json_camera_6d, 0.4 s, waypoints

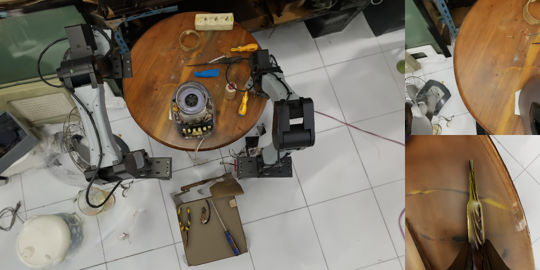R 225 -181 1145, 11 1 99, 86 50 -10, 11. L -269 -210 855, 0 -30 95, 100 -1 -1, 98. Camera 1104, 0 -19 -98
{"right": {"position": [0.225, -0.181, 1.145], "rotation": [0.499, -0.865, -0.050, 0.860, 0.501, -0.097], "gripper": 0.011}, "left": {"position": [-0.269, -0.210, 0.855], "rotation": [-0.011, -0.954, -0.300, 1.000, -0.009, -0.006], "gripper": 0.098}}

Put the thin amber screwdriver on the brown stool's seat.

{"right": {"position": [0.226, -0.174, 1.113], "rotation": [0.431, -0.901, -0.040, 0.898, 0.433, -0.078], "gripper": 0.000}, "left": {"position": [-0.269, -0.211, 0.855], "rotation": [-0.010, -0.954, -0.300, 1.000, -0.009, -0.006], "gripper": 0.098}}
